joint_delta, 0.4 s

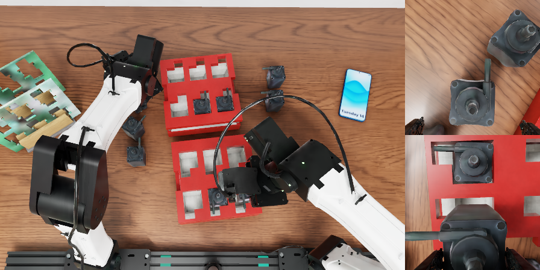R joints 37 72 56 -64 -13 -58, 159 -81 153, -1 27 -96, 99 11 2, 42. L joints -14 108 79 -42 -19 -46, 420 204 110, 37 27 -89, 57 -82 -1, 62. Camera 31 31 903, 32 0 -95, -1 -100 0

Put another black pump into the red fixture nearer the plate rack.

R508521500510508510458 L513511469544503508513
